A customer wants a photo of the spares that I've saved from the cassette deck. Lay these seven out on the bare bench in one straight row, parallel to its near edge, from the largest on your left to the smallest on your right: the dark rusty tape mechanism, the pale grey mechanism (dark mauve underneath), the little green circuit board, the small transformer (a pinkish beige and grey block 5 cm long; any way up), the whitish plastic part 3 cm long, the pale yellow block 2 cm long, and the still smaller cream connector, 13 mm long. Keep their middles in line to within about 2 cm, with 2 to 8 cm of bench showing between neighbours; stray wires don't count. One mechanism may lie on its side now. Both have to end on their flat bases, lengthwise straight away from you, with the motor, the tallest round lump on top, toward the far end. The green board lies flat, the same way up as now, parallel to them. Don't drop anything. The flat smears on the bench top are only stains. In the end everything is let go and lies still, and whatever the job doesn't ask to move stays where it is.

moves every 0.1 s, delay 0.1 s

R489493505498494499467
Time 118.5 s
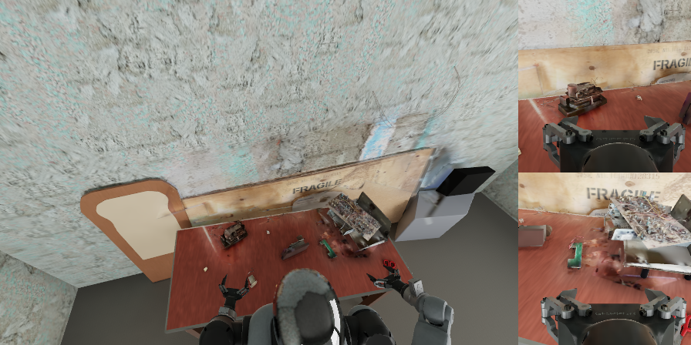C546 R635786356471560574593500537102e611753225 L462786352512529595599500487102e442726197

R478485510496488498467
R472481513496485497476
R471482514497485497493e541475514
R471484514497485497500e543471516
R472488512495485496500
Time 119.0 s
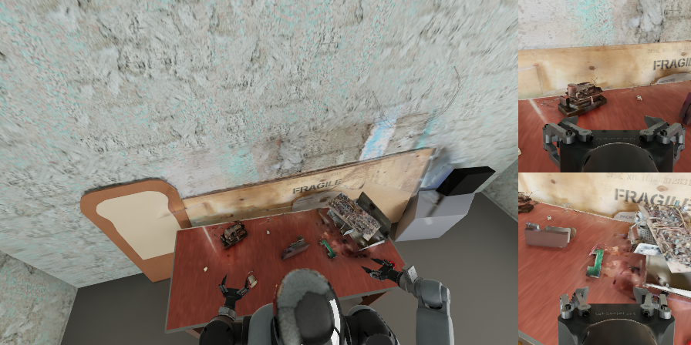C546 R623779361458565563583499556070e626746231 L462786352512529595599500487102e442726197

R470489512496486496500
R469489514497485496500
R468492514497485496500e537467532
R469494515497485496500e537461535
R470500512496485495500
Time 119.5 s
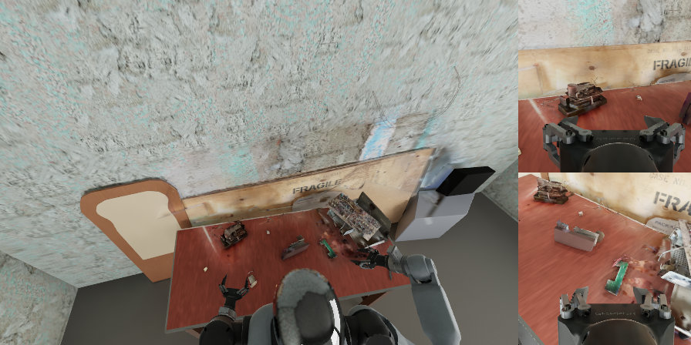C546 R608773368448572546566499576070e644732246 L462786352512529595599500487102e442726197

R471501514497486495500
R470500515498486495500
R470501515498485495500e524447550
R471501515498485495500e521427557
R473502514498486494500
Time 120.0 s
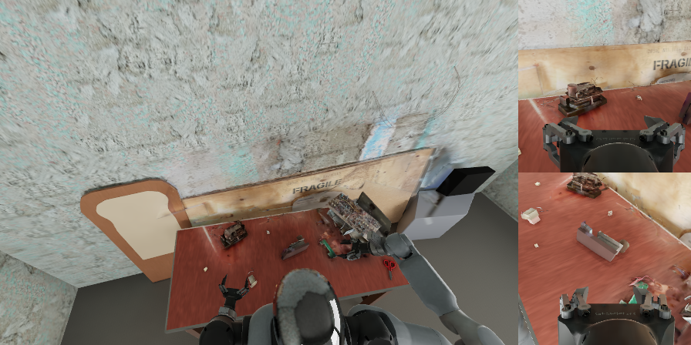C546 R591773376443577529543498590070e657710269 L462786352512529595599500487102e442726197

R474503513498486493500
R476505513498485492500
R475508512498485492500
R472508513499486493500
R471511514499486495500
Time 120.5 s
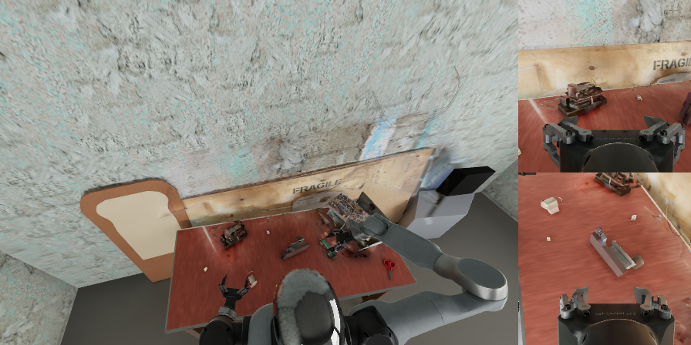C546 R576774383446583512518497598070e653672303 L462786352512529595599500487102e442726197

R472514514500485495500
R475518513500485494500
R475520513500486494500
R476522512500486495500
R476523512501485495500
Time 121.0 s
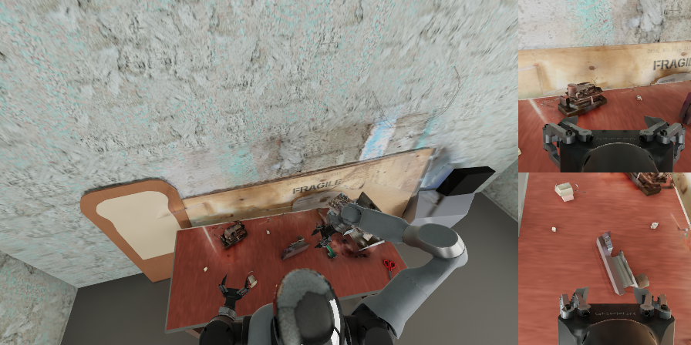C546 R562781390453588499492497600070e638665328 L462786352512529595599500487102e442726197

R487514507501492497500
R488512506500493498500
R488515508501491497500
R486516507501491497500
R492509504501495498500
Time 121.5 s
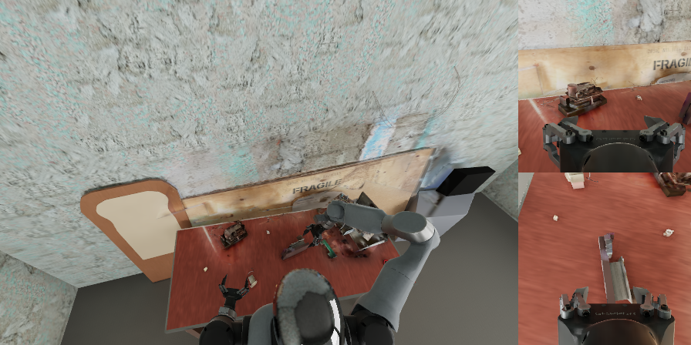C546 R554789394459591492474496596070e626666341 L462786352512529595599500487102e442726197

R494507503500496499500
R493508504501496499500e493508509
R493509504501496498500
R494507503500496499500
R496505503500497499500
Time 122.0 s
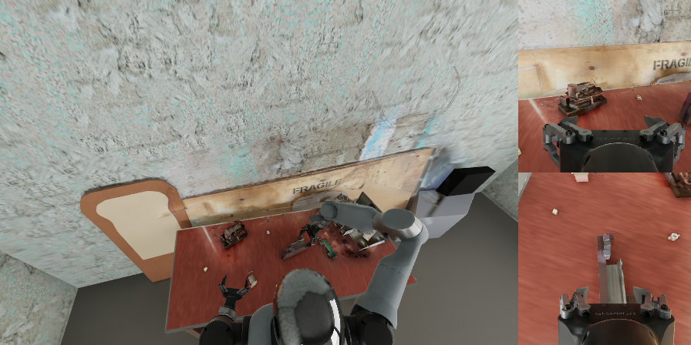C546 R550794396462592490466496594070e621669346 L462786352512529595599500487102e442726197

R497505502500498499500
R496504501500497499500
R496504501501497499500
R496504502
R497503501500498500500
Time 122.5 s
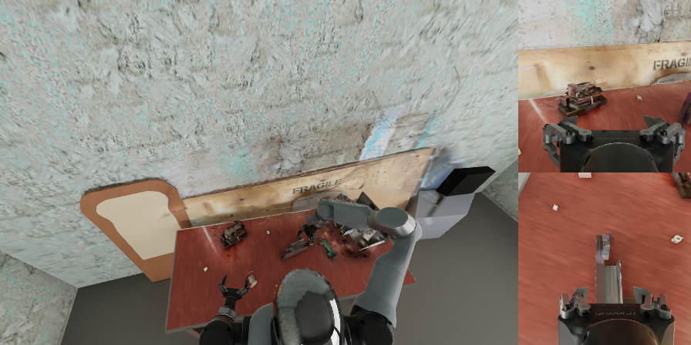C546 R549796396464593489462496593070e618670349 L462786352512529595599500487102e442726197

R499502501
hold
hold
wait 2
R496512497
R493524495
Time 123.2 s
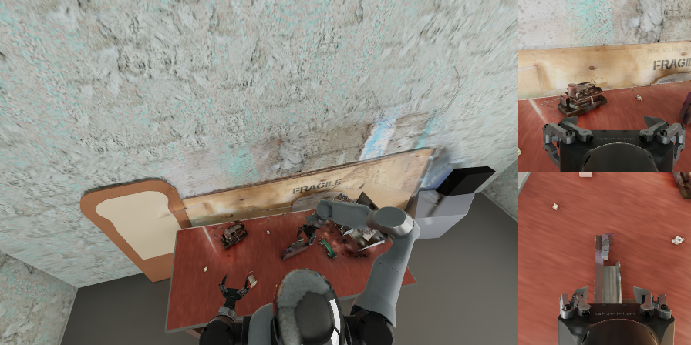C546 R548797397464593489461496592070e617671350 L462786352512529595599500487102e442726197

R492528494
R493525496
R495518498
R497513498
R499506501500501500460
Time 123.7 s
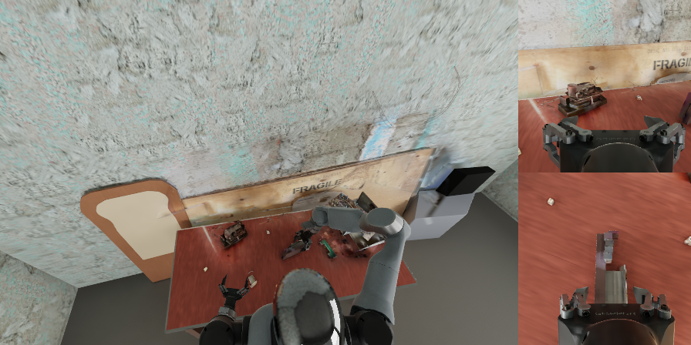C546 R544808394464593488460496592070e614677353 L462786352512529595599500487102e442726197

R500503501500501500460
R500501501501501500460
R500501500500500500460
R500501500500500500460
R501501500500500500460
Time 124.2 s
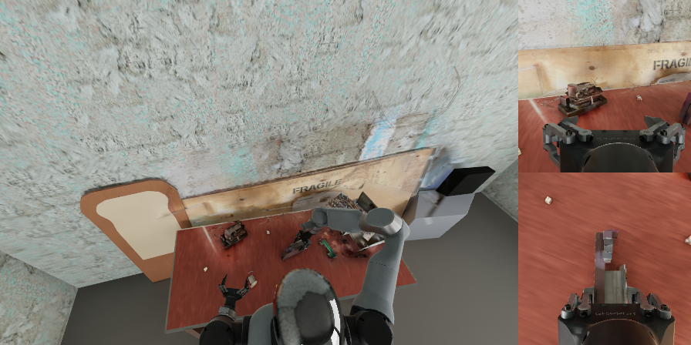C546 R544809395464593489461496592048e614677354 L462786352512529595599500487102e442726197

R500490500
R500480500
R499467502
R498461504
R497473503
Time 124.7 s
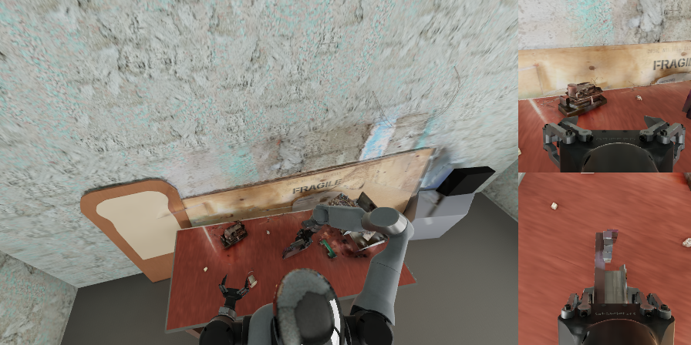C546 R545801394465593488461497592048e615674352 L462786352512529595599500487102e442726197

R497489503e506498496
R499497500e504503498
R498497501
R498497501
R498497502
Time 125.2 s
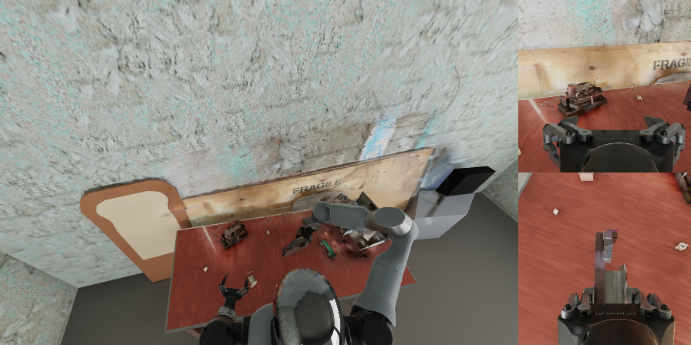C546 R544797394464593488461496592048e617672350 L462786352512529595599500487102e442726197

R499497502
R499497501
R499498501
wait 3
R496502488500493500490
R492503477500486500490
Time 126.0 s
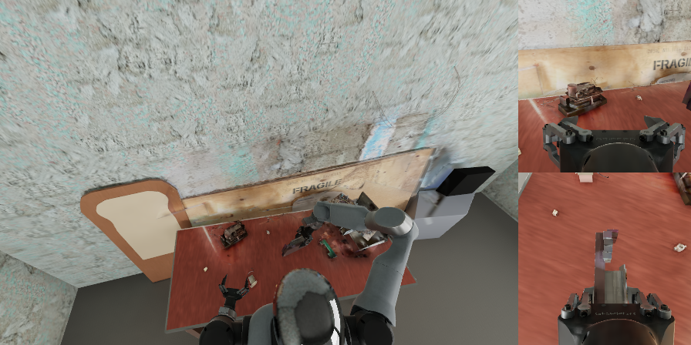C546 R544797394464593488459496591048e617671350 L462786352512529595599500487102e442726197

R489505469500482499490
R489506468500481499490
R489505468499481500490
R490505468499482500490
R489505468500482499490
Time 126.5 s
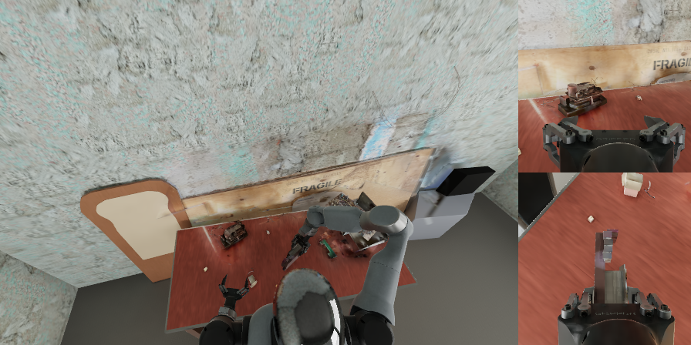C546 R539799380470593478433496574048e612670352 L462786352512529595599500487102e442726197

R488504467500481499490
R487502468500481500490e490502506
R488501469500481500490e491503505
R488501467499481500490
R487501466499481500490
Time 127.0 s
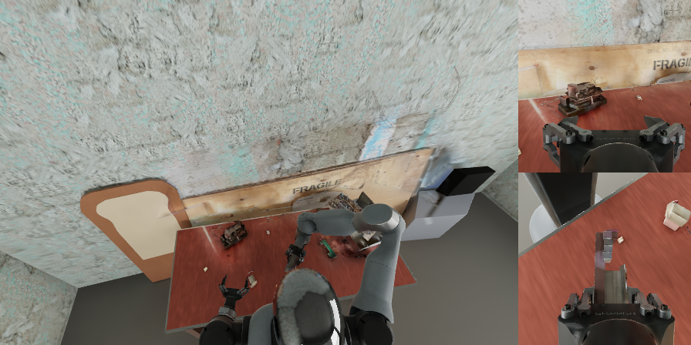C546 R533800365480593470412496547048e607670355 L462786352512529595599500487102e442726197

R489503467499481500490
R490504468499481500490
R493512478499484500490
R496518488499486500490e490521509
R499521496500493500490e498525507
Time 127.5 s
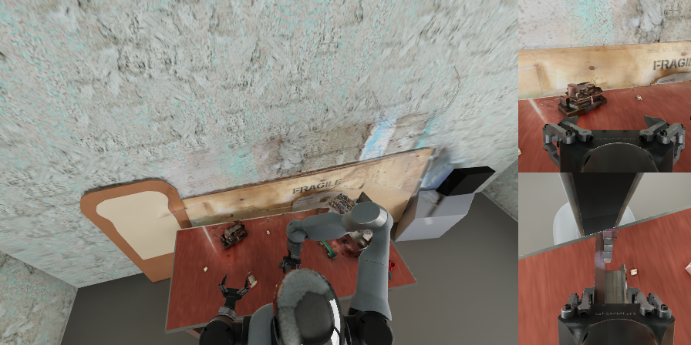C546 R529802352490593464401496516048e598671358 L462786352512529595599500487102e442726197

R498520497
R499512499500500500515
R500505499500500500515
R500502499500500500513e506509500
R501502499e507511500
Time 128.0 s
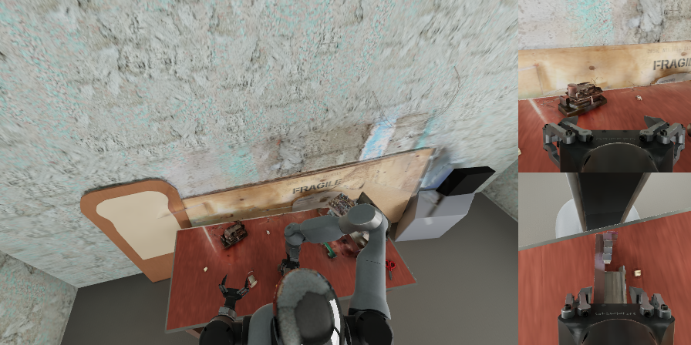C546 R528808351491593464401496512059e598677360 L462786352512529595599500487102e442726197

R502497501
R503491504
R503482508
R503477510
R502486507e508498497
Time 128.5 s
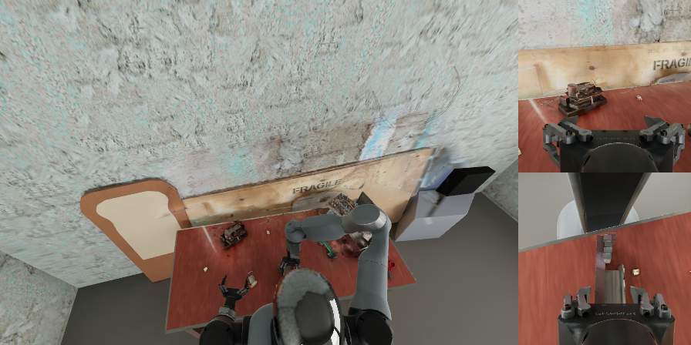C546 R529803353491593463401496513061e600677359 L462786352512529595599500487102e442726197

R501496503e506504499
R501502499
R502502499
R502502499
R502502499
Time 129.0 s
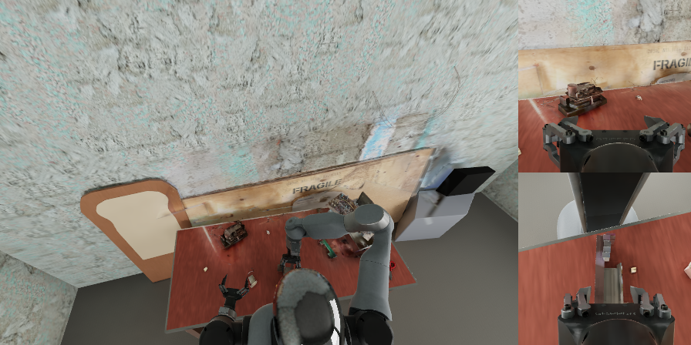C546 R529800354491593464401495512061e602676358 L462786352512529595599500487102e442726197

hold
hold
hold
hold
R500488500 L495502502496506501460
R500476500 L489505504493513501460
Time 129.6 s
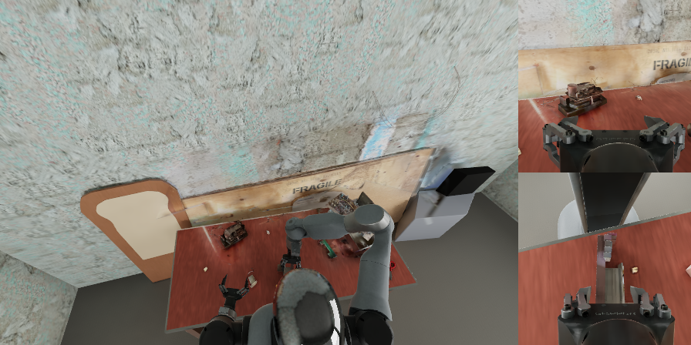C546 R529800354492593463401496513061e603676358 L462786352514531594599499486097e440726198

R507476507500504500500 L485502507493515503460e446494519
R517483510499509500500 L484504507493515504465e448494522
R526492513498511500490 L485505506493516504477
R529497515499512500490 L482506506492515504488
R530499516499512500493 L482506507493515505500
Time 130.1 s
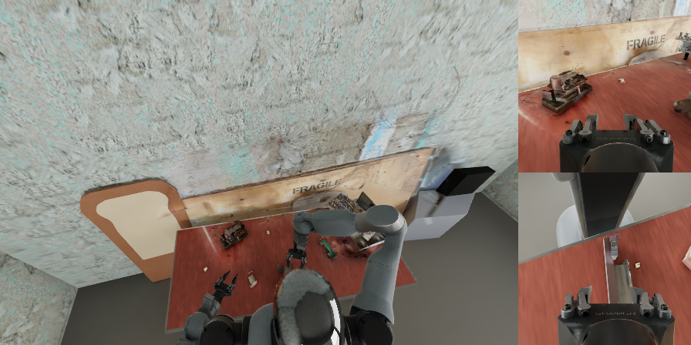C546 R536792357487592463403496525056e611671353 L456789354538544582591499459040e416723208

R530499516498512500500 L482506507493515506500
R530499516498512500500 L481507506493514506500
R531499517499512500500 L482505507494515506500
R531499516499512500500e525507484 L482506507493515506500
R530499516499512500500e524508484 L481506508494514506500
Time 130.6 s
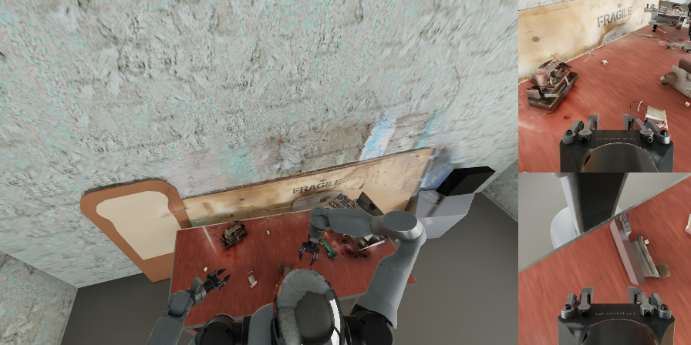C546 R552792365480591464410498544052e624672346 L449792357554558561575499434038e396719225

R528500516498513501500 L481506507495514507500
R529500516498513501500 L481507507494514507500
R531501515499512500500 L481506508495515507500
R531500515499512500500 L481506508496515507500
R530500516499512501500 L481506507496514508500
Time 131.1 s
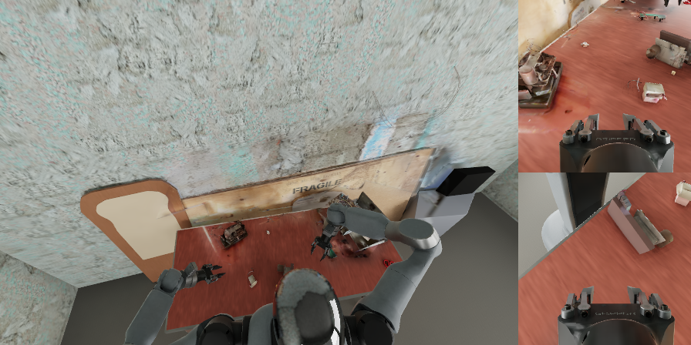C546 R567792372471590466422499563052e634676338 L441795359561570538554499416038e383711247

R531502517499512501500 L482506507496514508500
R530506516498512501500 L482506506496515508500
R529510515498512501500 L482507506497515509500
R530513514499512500500e510514492 L482506507498514509500
R529515513499512500500e510515492 L483506506498514509500
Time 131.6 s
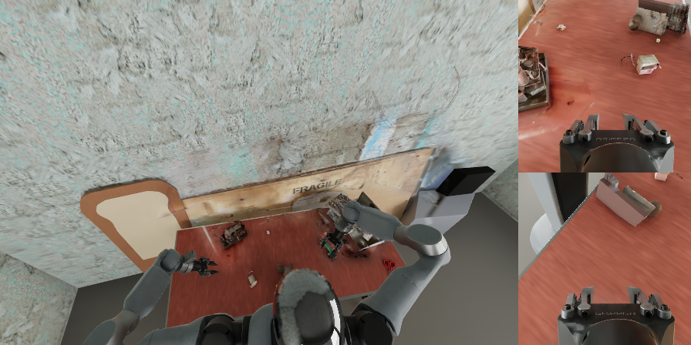C546 R582794379463588471437499578052e639679333 L433797362557580517528500404038e376701268

R527516513499512501500 L482506506498515509500
R527516514499512502500 L483506505498515508500
R527517515499512501500 L482507505499514509500
R527517514499512501500 L483507504499514509500
R516511508500508501500 L490504502499509505500
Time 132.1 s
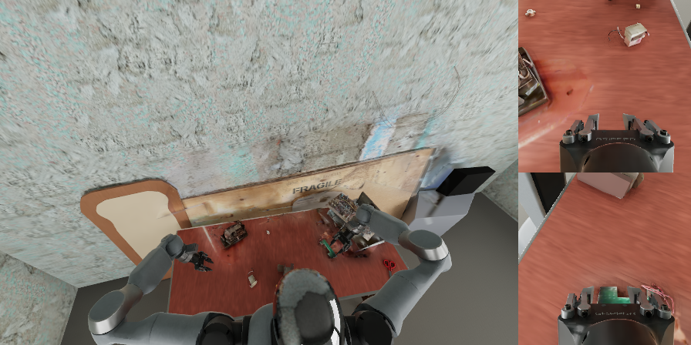C546 R595802386456587477455501589052e642686331 L425800365546589501500501400038e376692286

R507505503500503500500 L490504502500509505500
L487506502500513508500
L487505505501515509500
Re503505497 L488505503501515508500
Re503505497 L489505501501515508500
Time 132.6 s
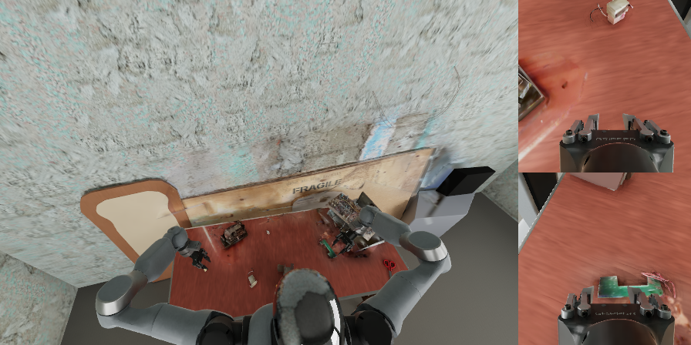C546 R598804387455587479459501591052e643687330 L419802368533594493477501403038e378687296

L490504502502515508500
L493503502503515508500
L495503502503516507500
L500501501502509504500
L499501501503509504500
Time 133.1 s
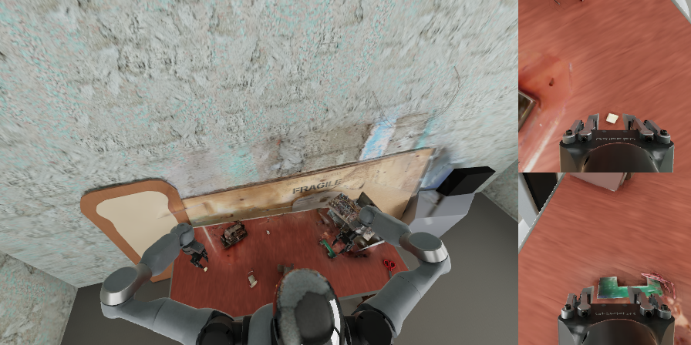C546 R598804387455587479459500591052e643688330 L414804369517598491453500412038e380684301

L496501501504513506500
L500501500502508503500
L500501500503509503500
L496501501504514506500
L499501500505516506500
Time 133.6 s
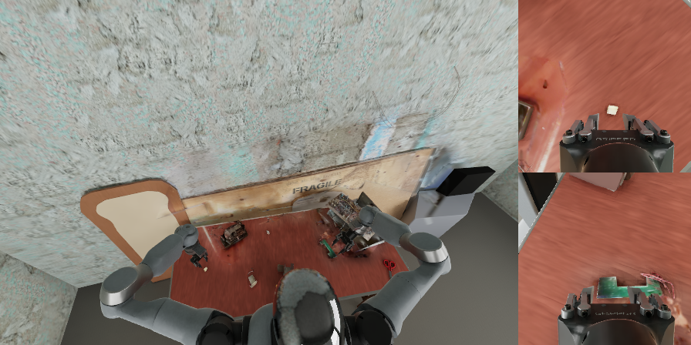C546 R598804387455587479459500591052e643689330 L412804370506600495437500422038e380683301

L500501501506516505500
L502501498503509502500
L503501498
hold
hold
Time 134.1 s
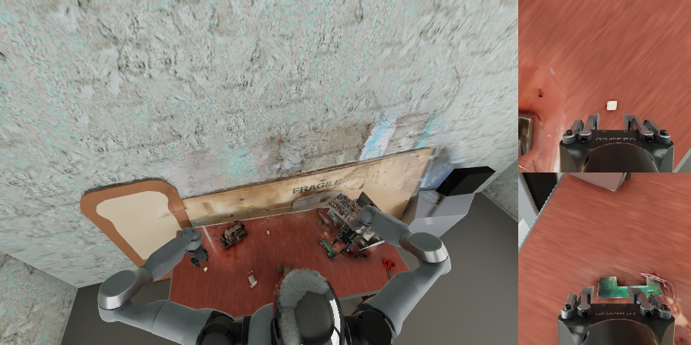C546 R598804387455587479459500591052e643689330 L411805370500600500425500434038e379684299

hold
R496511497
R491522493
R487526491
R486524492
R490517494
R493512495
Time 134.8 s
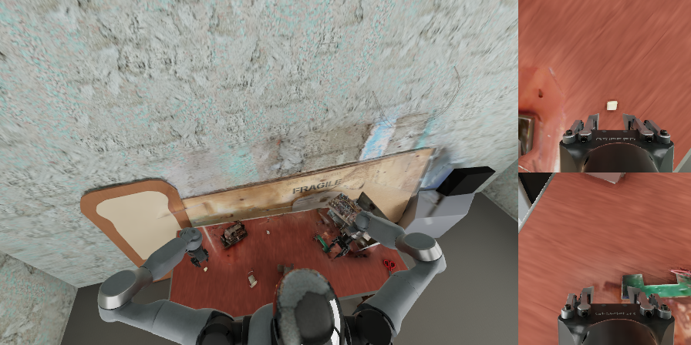C546 R594814385455587480459500591052e642692332 L411805370500600500425500434038e379684299

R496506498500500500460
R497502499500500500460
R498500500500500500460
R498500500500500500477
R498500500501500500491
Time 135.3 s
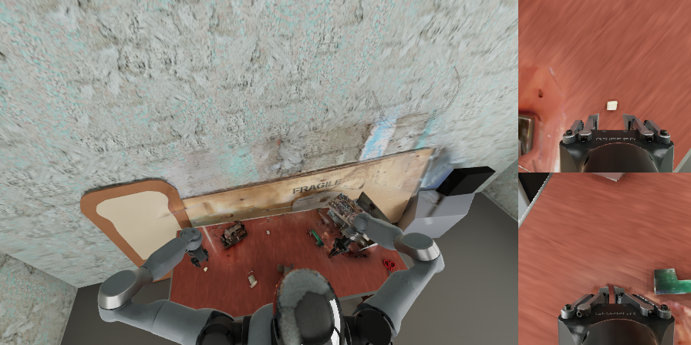C546 R593816384455587479460501592004e641693333 L411805370500600500425500434038e379684299

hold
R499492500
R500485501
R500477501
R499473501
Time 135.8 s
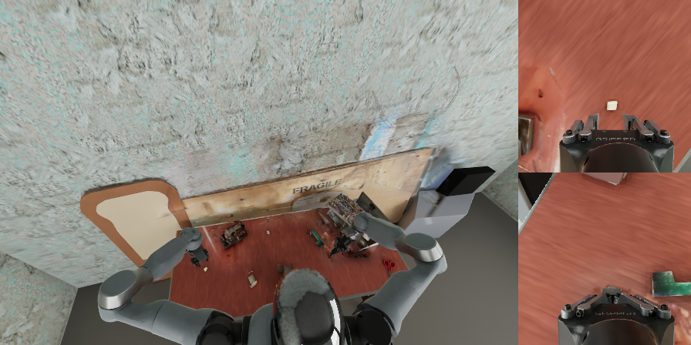C546 R593813384455587480460501591000e642691331 L411805370500600500425500434038e379684299

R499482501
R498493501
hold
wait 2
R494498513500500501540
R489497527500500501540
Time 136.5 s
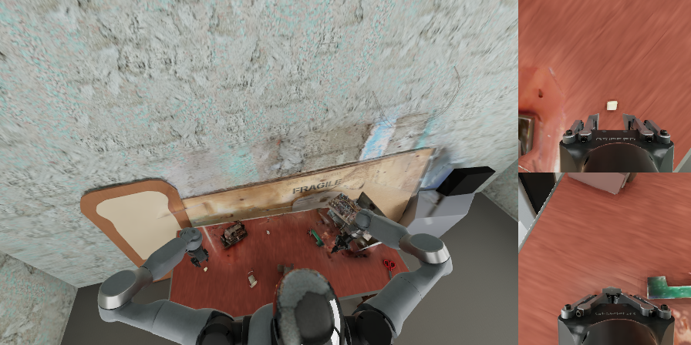C546 R592807385455587480460500592004e643689330 L411805370500600500425500434038e379684299

R488497532500499500540
R490498526500500499524
R493500521500500500512
R496501512500500500505
R497501510
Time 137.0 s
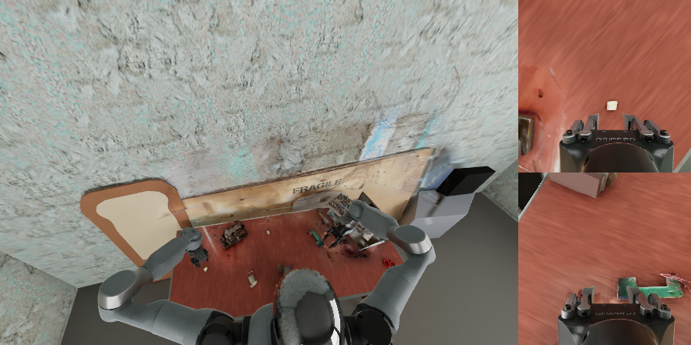C546 R587805397454586479460500591050e636691339 L411805370500600500425500434038e379684299

R496500510
R495499510
R496500508
R497500507
R497501506
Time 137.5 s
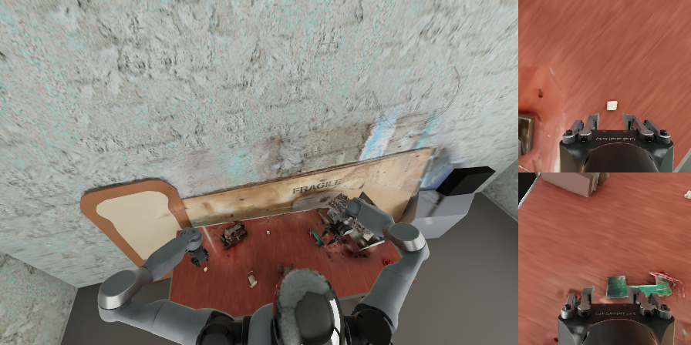C546 R585805401454587480460500592051e633692342 L411805370500600500425500434038e379684299

R497501505
R497500505
R497500505e492498507
R498501504e492497507
R500501502
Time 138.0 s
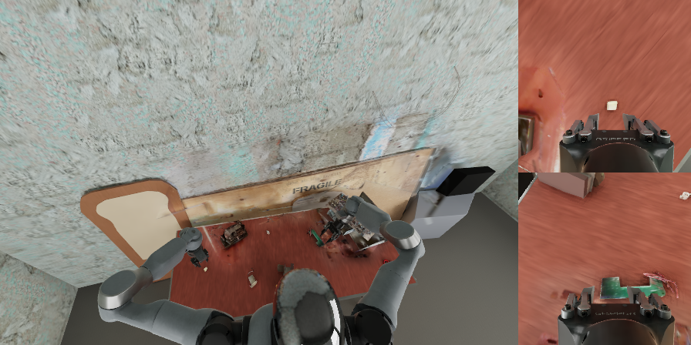C546 R584805404454586479460500592051e630692344 L411805370500600500425500434038e379684299

hold
hold
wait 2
R494511499
R488521496500501500500
R487526492
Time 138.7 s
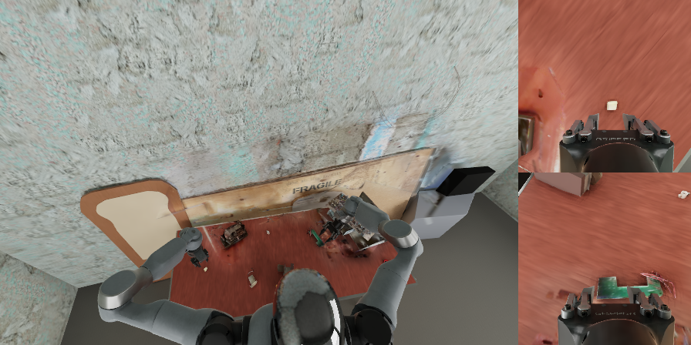C546 R582807405454587481460499592051e629692346 L411805370500600500425500434038e379684299

R489525492
R492519494
R495514495
R499507498500501500460
R500504498500500500460
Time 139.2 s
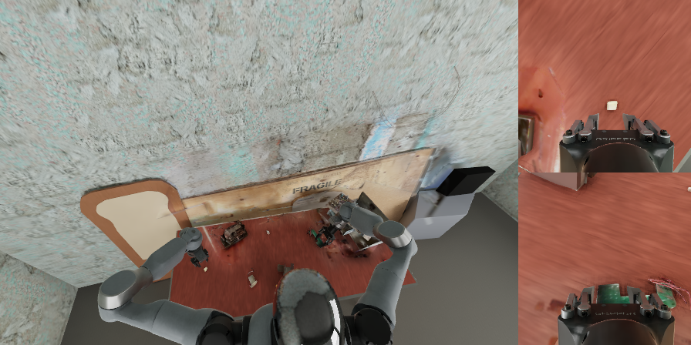C546 R578816402454586480461500592046e626696347 L411805370500600500425500434038e379684299

R501502498500500500460e496496503
R501502498499500500467e496496503
R502502498499500499467
R501502498500500499467
R501494498
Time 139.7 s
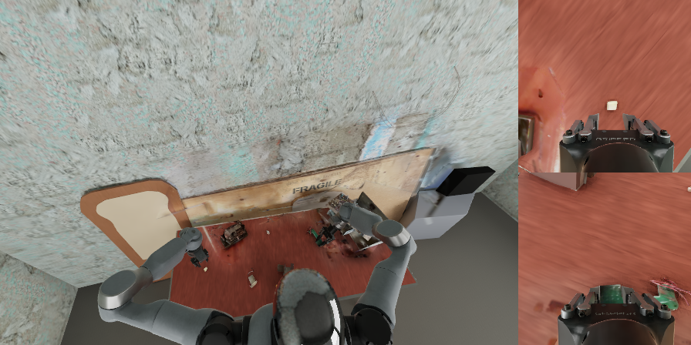C546 R578816402454586481461500592033e626695348 L411805370500600500425500434038e379684299

R501487499
R501477501
R500471502
R500481501
R499493501
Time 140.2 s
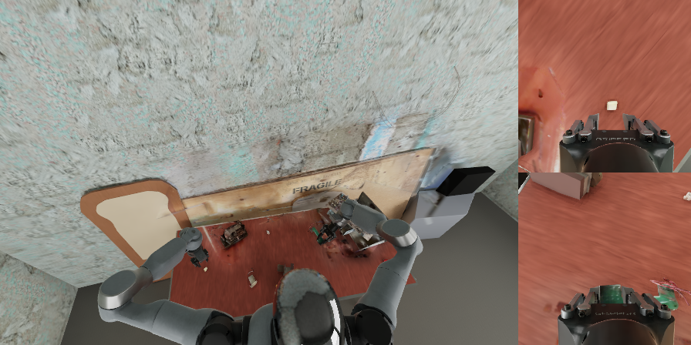C546 R578808402454587481461500592033e628690346 L411805370500600500425500434038e379684299

hold
hold
hold
R488494495
R475488491500502500490
R467485489
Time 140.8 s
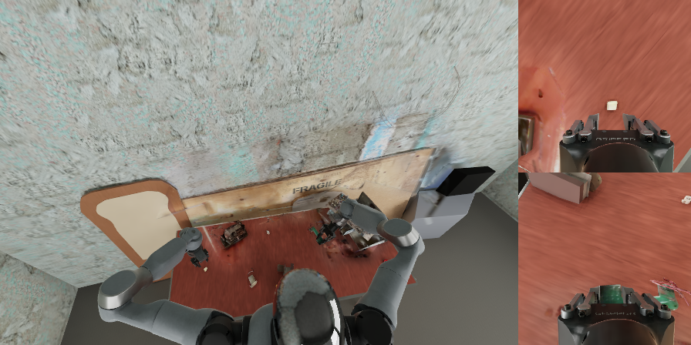C546 R575806401454587481462500593033e628688345 L411805370500600500425500434038e379684299

R468486487500501501490
R467487487
R466488487500501501490
R465490487500502501490
R464491487
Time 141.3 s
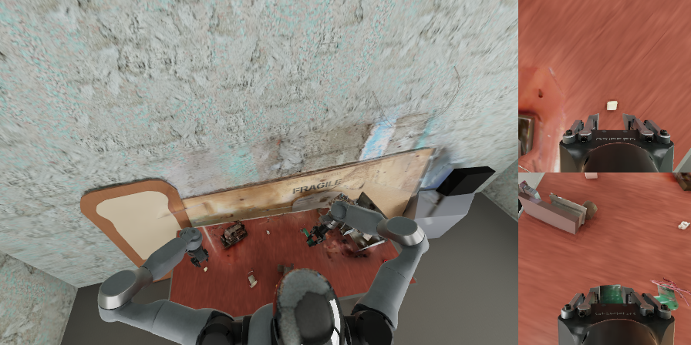C546 R559800395453587483465500594033e629682345 L411805370500600500425500434038e379684299

R465493486500501500490
R465494487
R465496486500501501490
R464497487e494503505
R465498486499501500490e493504506
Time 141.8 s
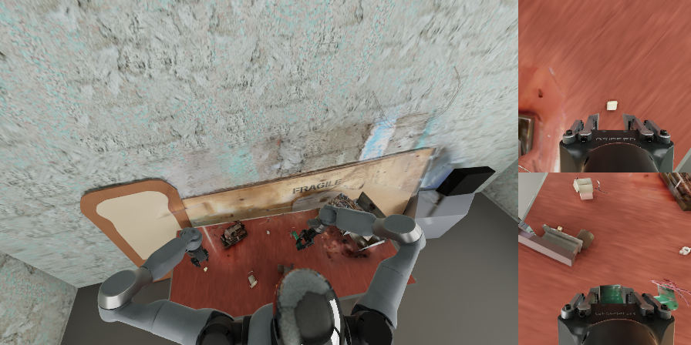C546 R542798389453587484469500595033e626680347 L411805370500600500425500434038e379684299

R464499485
R465500485500501501490
R465500485
R465500484499501500490
R465500485499501500490
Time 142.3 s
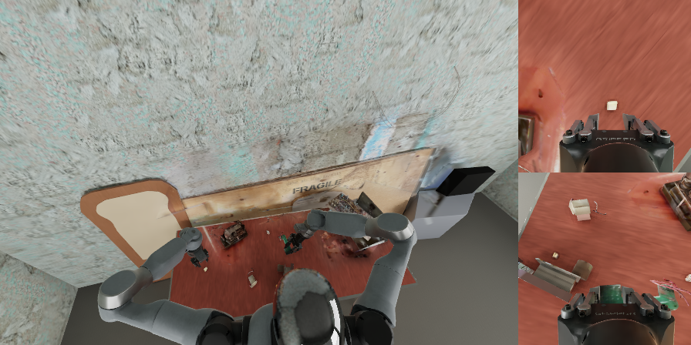C546 R524797383452587486471500596033e621682350 L411805370500600500425500434038e379684299

R465500485500501501490
R466500485500501501490
R466500484500501500490
R465500485500502500490
R465500484
